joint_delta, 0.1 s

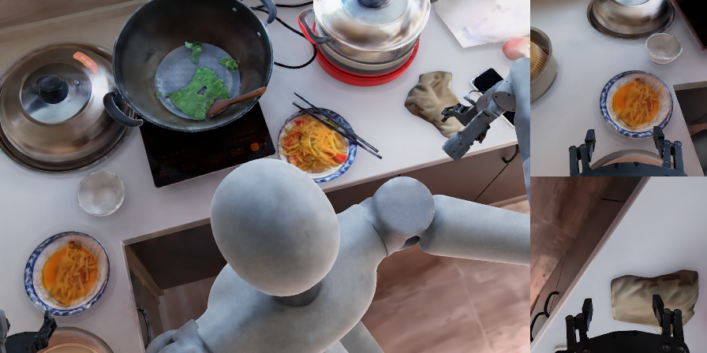R joints -80 46 75 -101 -14 -49 70, 121 -581 62, 18 6 -98, 93 32 19, 70. L joints 60 35 -77 -126 -40 42 -62, 257 415 195, 72 -34 -61, -41 -91 1, 70. Camera -151 159 1437, 29 -21 -93, -58 -82 0

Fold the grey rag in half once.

R500501498502498499498492
